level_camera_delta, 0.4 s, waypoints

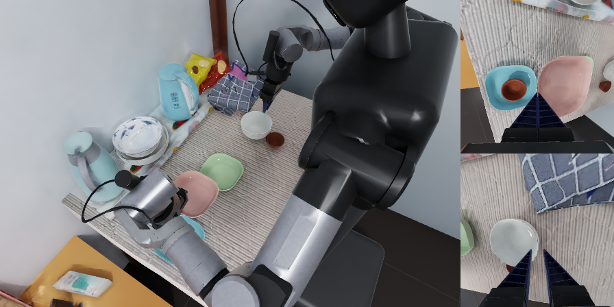R 139 811 831, -22 97 -4, 51 16 84, 26. L -154 772 364, 3 93 37, 50 -33 80, 2. Camera 894, 0 80 60, 100 0 0

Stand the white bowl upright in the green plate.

R495532499501500501474 L500500500500500500498
